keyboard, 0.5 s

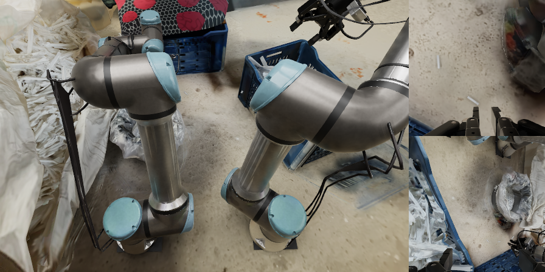R 307 477 667, -58 82 -1, -82 -58 -2, 88. L -200 839 844, -3 100 0, -80 -2 -60, 20. Camera 934, 1 85 53, 100 -1 0

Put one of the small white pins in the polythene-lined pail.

R> x1 L> d65 f39 s5 q2 l1
